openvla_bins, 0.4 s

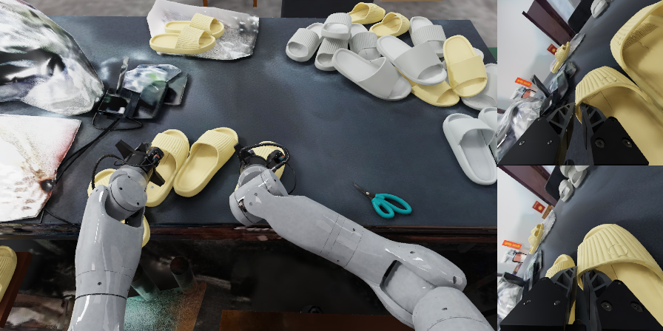R 5 -19 881, -4 -34 94, 55 78 30, 7. L -266 -48 904, 2 -48 87, 62 70 37, 6. Camera 771, 0 -59 -81

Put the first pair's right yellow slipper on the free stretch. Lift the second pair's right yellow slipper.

127 110 104 128 128 128 0 128 110 104 129 128 128 0
